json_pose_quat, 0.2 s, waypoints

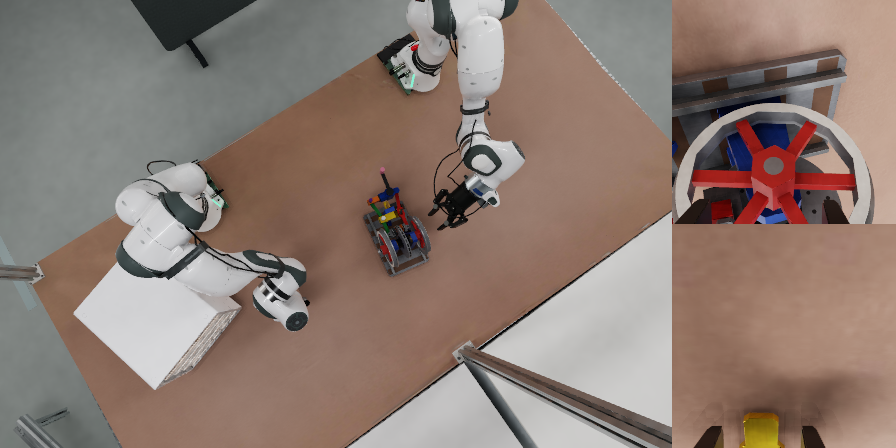R 359 -408 20, -52 0 -85, 3 -100 -2, 42. L 526 162 162, 10 -71 -70, 95 -15 29, 59. Camera 547 -258 1466, -16 9 -98, 56 83 -1
{"right": {"position": [0.359, -0.408, 0.020], "rotation": [0.005, -0.962, -0.014, 0.271], "gripper": 0.042}, "left": {"position": [0.526, 0.162, 0.162], "rotation": [0.340, 0.734, 0.557, -0.189], "gripper": 0.059}}

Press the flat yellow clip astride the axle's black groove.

{"right": {"position": [0.356, -0.408, 0.016], "rotation": [0.001, -0.965, -0.004, 0.261]}, "left": {"rotation": [0.343, 0.734, 0.556, -0.186]}}
